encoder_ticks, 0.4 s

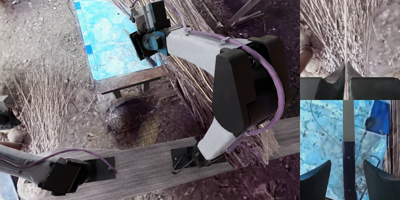R joints 18 111 74 -13 -8 -7, 447 -43 19, 57 33 -75, 48 -88 -2, 54. L joints 63 160 105 -25 22 62, 256 627 -241, 42 -2 -91, -3 -100 1, 3. Camera 63 6 532, 30 -10 -95, -12 -99 6
2250,3305,2891,1901,1959,1964,54,2760,3865,3244,1769,2303,2754,3

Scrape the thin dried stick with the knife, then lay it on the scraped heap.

2245,3212,2948,1777,1957,1959,55,2762,3890,3278,1754,2299,2739,0
